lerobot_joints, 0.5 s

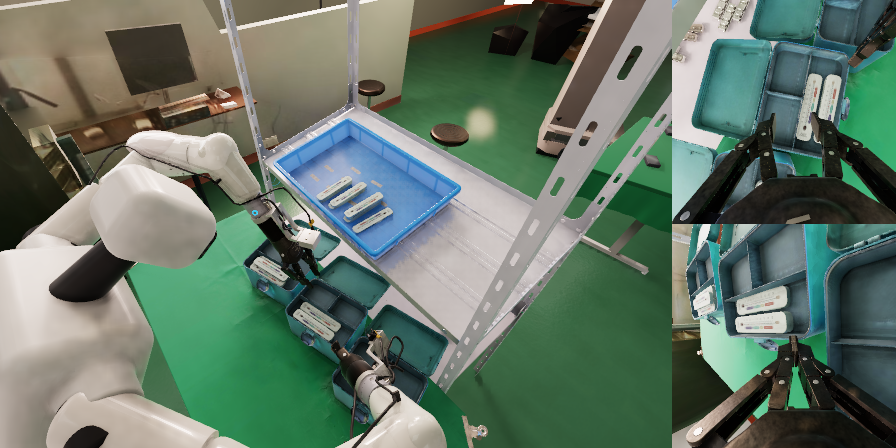R joints 105 -33 -82 48 -44 -79 67, 425 -209 142, 18 69 -70, 12 -73 -68, 0. L joints -136 73 85 -78 79 73 -90, 479 -43 237, 24 -44 -86, -87 -48 1, 44. Camera 178 -517 1047, 44 54 -72, 77 -64 0
{"right_j1.pos": 105.4, "right_j2.pos": -32.6, "right_j3.pos": -82.2, "right_j4.pos": 48.0, "right_j5.pos": -43.7, "right_j6.pos": -79.1, "right_j7.pos": 66.9, "right_grip.pos": 0, "left_j1.pos": -136.1, "left_j2.pos": 72.7, "left_j3.pos": 84.6, "left_j4.pos": -77.8, "left_j5.pos": 79.4, "left_j6.pos": 72.8, "left_j7.pos": -90.5, "left_grip.pos": 44}

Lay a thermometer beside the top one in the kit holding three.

{"right_j1.pos": 105.6, "right_j2.pos": -32.5, "right_j3.pos": -82.2, "right_j4.pos": 48.6, "right_j5.pos": -44.0, "right_j6.pos": -78.8, "right_j7.pos": 67.6, "right_grip.pos": 0, "left_j1.pos": -146.8, "left_j2.pos": 67.5, "left_j3.pos": 85.4, "left_j4.pos": -76.7, "left_j5.pos": 82.6, "left_j6.pos": 75.9, "left_j7.pos": -106.3, "left_grip.pos": 44}
